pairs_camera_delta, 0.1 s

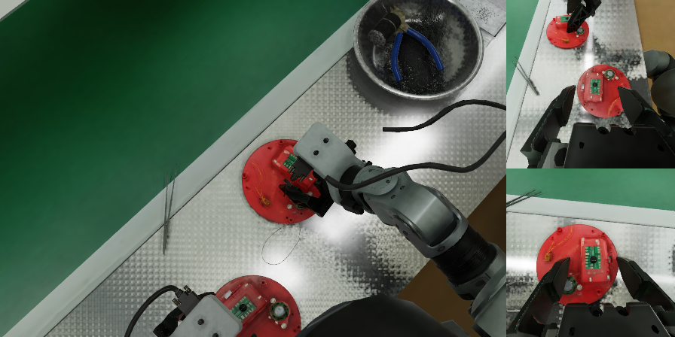R 69 0 754, -55 -19 81, 63 -73 25, 69. L -28 182 636, 51 -26 82, 71 66 -24, 64. Camera 729, 0 -32 -95

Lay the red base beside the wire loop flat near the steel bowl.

R: position x=+0 y=+0 z=+5 rotation rx=+0.2 ry=+0.3 rz=+0.1 grip=-1 | L: position x=+0 y=+0 z=+0 rotation rx=+0.1 ry=+0.0 rz=+0.0 grip=-1
